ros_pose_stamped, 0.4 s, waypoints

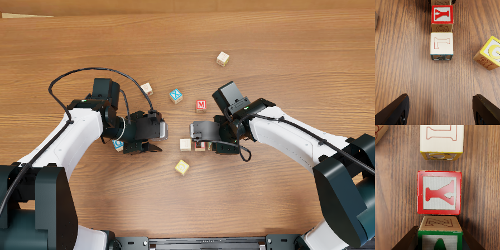R 282 -29 26, 0 35 -94, 100 1 1, 29. L 281 126 72, 1 -65 -76, -100 0 -1, 54. Camera 68 36 788, 33 1 -94, -2 -100 -2
right_pose: {position: {x: 0.2816, y: -0.0287, z: 0.0265}, orientation: {x: -0.691, y: -0.701, z: -0.129, w: 0.125}}
right_gripper: {position: 0.0288}
left_pose: {position: {x: 0.2814, y: 0.1261, z: 0.0720}, orientation: {x: 0.664, y: -0.664, z: 0.248, w: 0.241}}
left_gripper: {position: 0.0539}

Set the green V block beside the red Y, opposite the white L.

right_pose: {position: {x: 0.2816, y: -0.0323, z: 0.0230}, orientation: {x: -0.693, y: -0.699, z: -0.123, w: 0.124}}
right_gripper: {position: 0.0184}
left_pose: {position: {x: 0.2816, y: 0.1261, z: 0.0721}, orientation: {x: 0.667, y: -0.660, z: 0.250, w: 0.237}}
left_gripper: {position: 0.0547}
